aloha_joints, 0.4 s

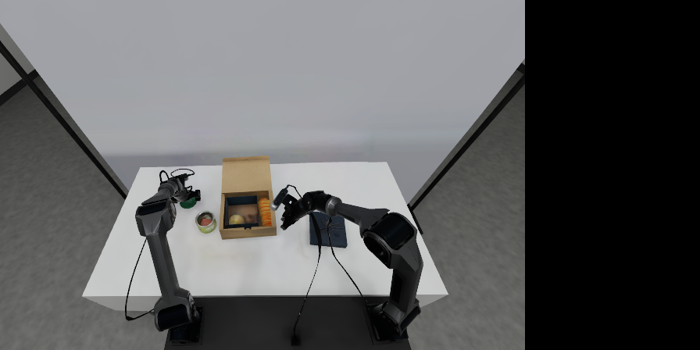R joints 31 114 -72 23 32 -39, 343 -19 144, 22 36 -90, -83 55 2, 7. L joints 15 140 -99 -3 31 11, 515 436 34, 35 4 -93, -12 99 0, 98. Camera -123 48 966, 64 2 -76, 0 -100 -3
[0.254, 2.438, -1.719, -0.057, 0.539, 0.188, 0.99, 0.545, 1.991, -1.250, 0.397, 0.566, -0.686, 0.07]

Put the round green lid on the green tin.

[0.263, 2.453, -1.738, -0.091, 0.499, 0.226, 1.00, 0.531, 1.964, -1.242, 0.352, 0.571, -0.625, 0.07]
